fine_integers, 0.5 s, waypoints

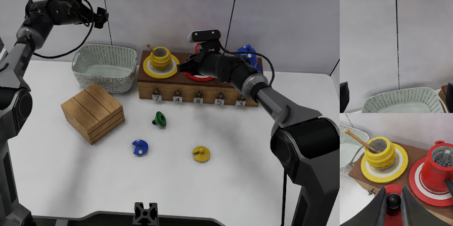R 487 -61 231, 69 42 -59, 43 -89 -13, 14. L 597 249 298, 81 -17 -56, -24 -97 -5, 99. Camera -205 -59 891, 61 5 -79, 9 -100 0
48746,-6081,23139,-25004,-4852,-12133,1409,59722,24881,29803,26856,-3558,14433,9928

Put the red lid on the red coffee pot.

53994,-11429,24955,-26914,-4728,-12423,0,59720,24875,29832,26842,-3574,14419,9976
